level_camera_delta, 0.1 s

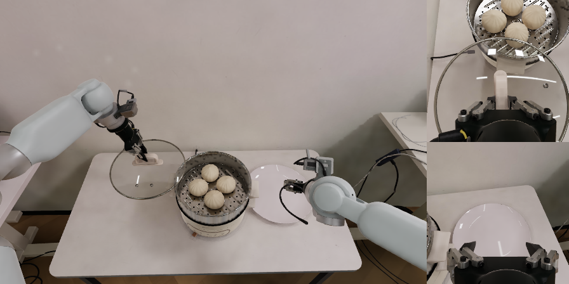R 295 721 473, 10 79 61, 99 0 -16, 89. L -250 711 589, 29 96 1, 4 0 -100, 20. Camera 1001, 0 73 68, 100 0 0

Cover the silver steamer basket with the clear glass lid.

R500500500500500500501 L540495494501502499480
